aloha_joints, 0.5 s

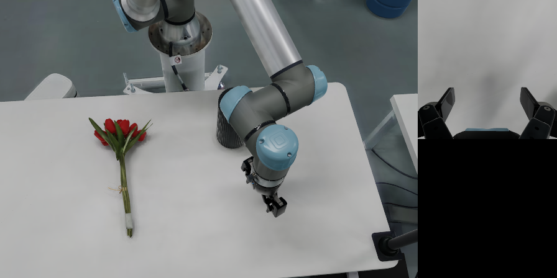R joints 144 -123 -79 -67 91 89, 518 490 108, 0 3 -100, -58 -81 -3, 87. Camera 832 469 985, -42 -17 -89, -40 91 2
[2.509, -2.148, -1.379, -1.164, 1.588, 1.558, 0.99]

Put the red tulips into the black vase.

[2.340, -2.048, -1.532, -1.111, 1.585, 2.007, 0.99]
